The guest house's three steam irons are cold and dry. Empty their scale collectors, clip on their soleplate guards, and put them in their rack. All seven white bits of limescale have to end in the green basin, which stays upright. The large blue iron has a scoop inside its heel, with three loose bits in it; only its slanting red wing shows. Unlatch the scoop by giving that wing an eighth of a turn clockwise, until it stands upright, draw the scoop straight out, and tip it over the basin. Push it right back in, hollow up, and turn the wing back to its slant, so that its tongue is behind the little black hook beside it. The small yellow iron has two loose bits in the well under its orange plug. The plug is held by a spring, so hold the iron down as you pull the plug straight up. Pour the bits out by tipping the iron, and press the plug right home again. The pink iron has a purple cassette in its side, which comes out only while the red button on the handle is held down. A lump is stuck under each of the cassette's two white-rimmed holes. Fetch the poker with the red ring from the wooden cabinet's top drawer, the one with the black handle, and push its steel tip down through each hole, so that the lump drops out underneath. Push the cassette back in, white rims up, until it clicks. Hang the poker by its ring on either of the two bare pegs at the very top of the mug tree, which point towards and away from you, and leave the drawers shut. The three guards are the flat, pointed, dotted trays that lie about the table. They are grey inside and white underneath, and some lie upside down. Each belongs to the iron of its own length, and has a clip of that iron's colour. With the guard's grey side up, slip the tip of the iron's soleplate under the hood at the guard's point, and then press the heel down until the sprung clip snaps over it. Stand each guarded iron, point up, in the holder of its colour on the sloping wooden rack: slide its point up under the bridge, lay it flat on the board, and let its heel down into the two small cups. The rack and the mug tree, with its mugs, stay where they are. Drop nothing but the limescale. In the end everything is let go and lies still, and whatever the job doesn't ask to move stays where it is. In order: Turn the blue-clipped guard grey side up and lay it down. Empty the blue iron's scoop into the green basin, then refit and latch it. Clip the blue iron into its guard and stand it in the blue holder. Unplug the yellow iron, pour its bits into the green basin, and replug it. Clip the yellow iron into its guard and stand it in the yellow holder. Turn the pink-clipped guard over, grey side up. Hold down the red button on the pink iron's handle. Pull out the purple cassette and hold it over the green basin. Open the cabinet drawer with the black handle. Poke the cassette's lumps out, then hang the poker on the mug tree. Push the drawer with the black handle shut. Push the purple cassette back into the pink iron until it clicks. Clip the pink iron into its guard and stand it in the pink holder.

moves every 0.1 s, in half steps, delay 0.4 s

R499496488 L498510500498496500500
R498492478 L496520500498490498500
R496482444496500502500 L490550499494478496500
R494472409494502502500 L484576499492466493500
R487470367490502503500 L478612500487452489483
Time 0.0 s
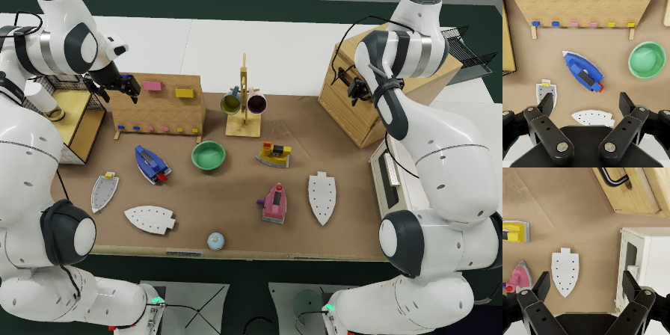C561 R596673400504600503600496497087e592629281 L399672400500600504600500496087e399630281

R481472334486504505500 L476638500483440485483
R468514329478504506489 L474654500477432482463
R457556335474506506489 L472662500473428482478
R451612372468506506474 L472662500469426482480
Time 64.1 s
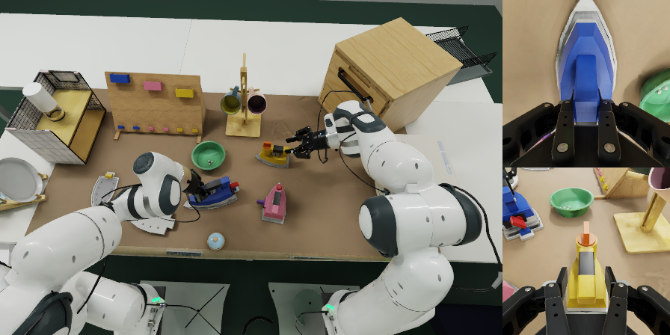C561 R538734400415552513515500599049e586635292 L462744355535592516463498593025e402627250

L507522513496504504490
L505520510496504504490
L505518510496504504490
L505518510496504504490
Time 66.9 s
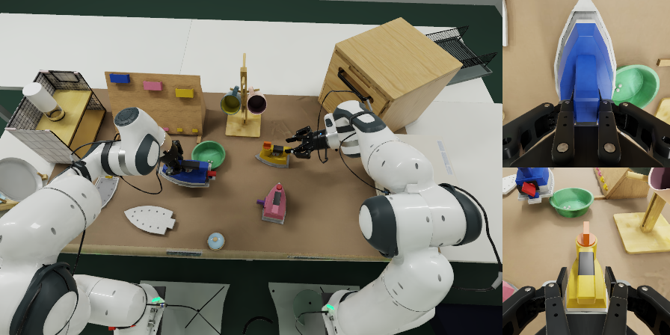C561 R538734400415552513515500599049e586635292 L437727374520597509510488599025e401627256

L373418604515590517490
L371422603513592517490
L369424605511592517490
L369428605511592517490
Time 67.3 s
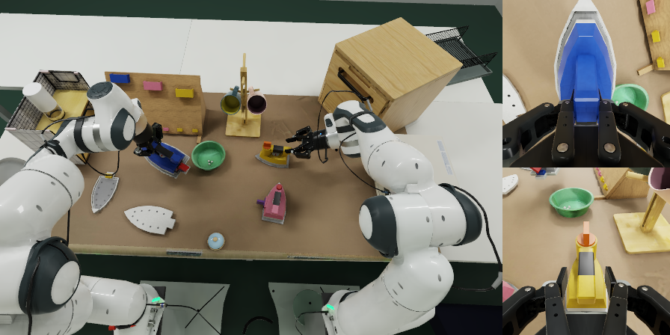C561 R538734400415552513515500599049e586635292 L414719387513599509551486585025e399627264

L368430607509592517490
L372434610509592515490
L374438610509590515490
L409458600515572511490
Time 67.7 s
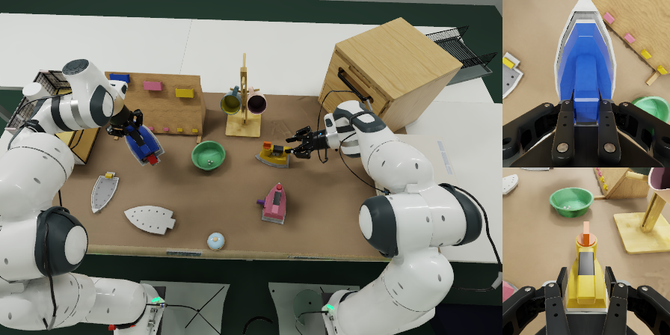C561 R538734400415552513515500599049e586635292 L391714401506599509584490554025e397629277

L442478590520552507490
L485496577526532502490
L511504571530520496490
L524500560532514494490
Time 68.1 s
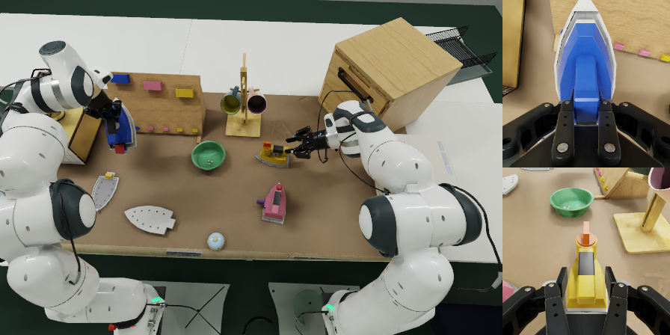C561 R538734400415552513515500599049e586635292 L369712415501600509599498513025e395634291

L527496546531510492490
L526482528527508492490
L525470518523506492490
L523458514519506493490
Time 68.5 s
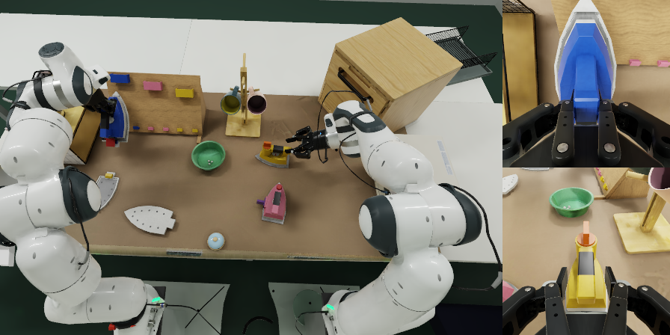C561 R538734400415552513515500599049e586635292 L361719426498599517600502498025e393638300

L523454510517504493490
L525450510517504493490
L526450508517504493490
L526450508517504493490
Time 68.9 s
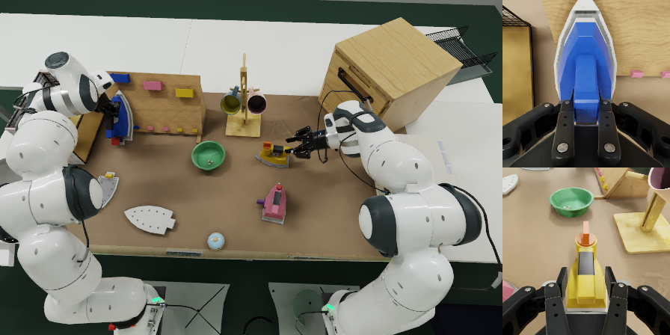C561 R538734400415552513515500599049e586635292 L362724430499597523600502497025e393639301

L526448508515504493490
L522450502513504493490
L517460493508504497490
L509474489
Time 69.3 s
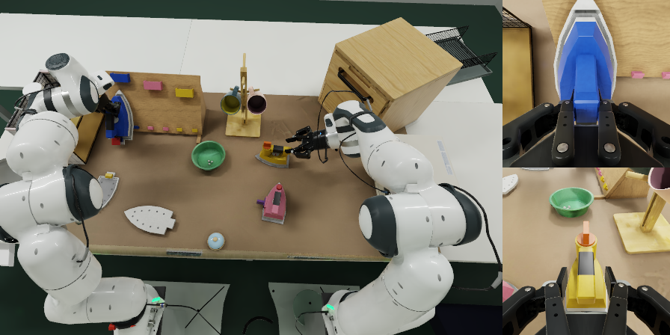C561 R538734400415552513515500599049e586635292 L362725431499597524600502496025e393639301

L503490488
L500502494
L500508500
L498508504
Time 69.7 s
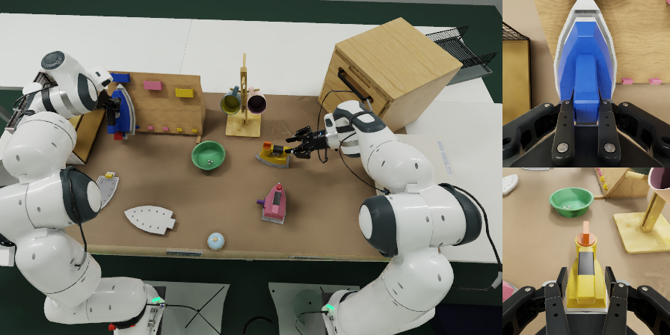C561 R538734400415552513515500599049e586635292 L364719433502595530600500495025e393638299

L500504506
L499500508
L497500508
L497500508
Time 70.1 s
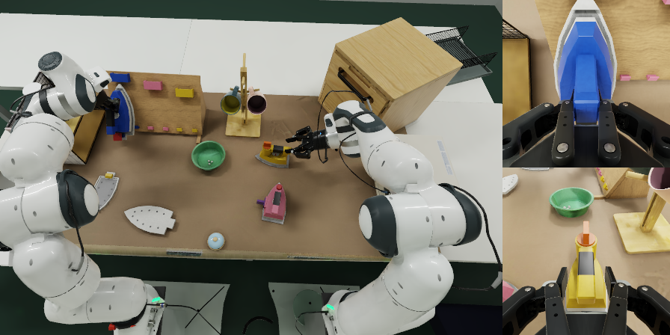C561 R538734400415552513515500599049e586635292 L365718431502595530600499494025e393637297

L495500508
L495500508
L495504512
L495506518502500500490
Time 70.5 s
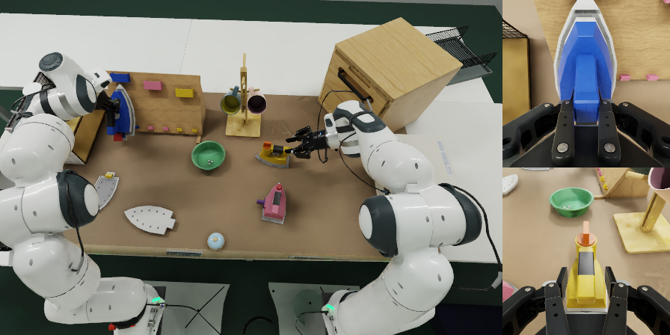C561 R538734400415552513515500599049e586635292 L365718431502595530600500494025e393637297

L496510524506502498490
L496510528510502499490
L496506532514502499490
L496500530516502499490
L498496524516500499490
L498490522518500499490
L500484522518500499490
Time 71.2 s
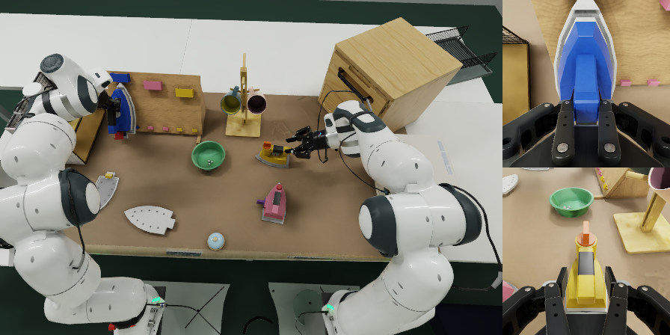C561 R538734400415552513515500599049e586635292 L365720434503594533600499494025e393637298

L502482524520500499490
L503482518516500499490
L503490508512500499490
L502494504510500499490
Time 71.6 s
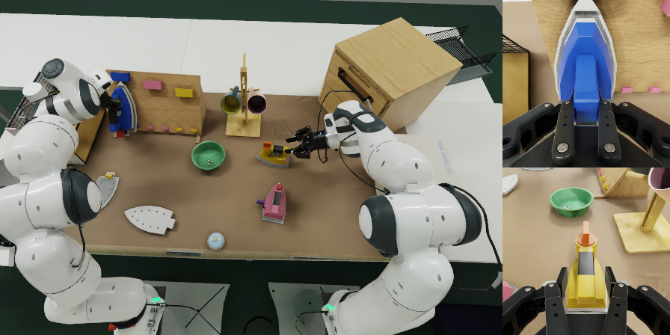C561 R538734400415552513515500599049e586635292 L364721437503592539600499493025e393638299

L502496500506502498490
L502498494
L503500492
L503500492
